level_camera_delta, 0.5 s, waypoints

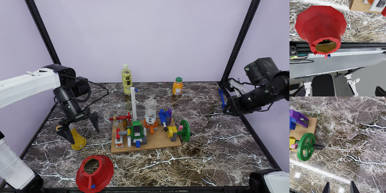R 324 430 408, -21 88 42, 96 10 28, 26. L -229 472 329, 37 80 -47, 92 -22 33, 95. Camera 653, -1 65 76, 100 1 0

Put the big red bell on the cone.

R500500500500500500501 L502572477478515516501
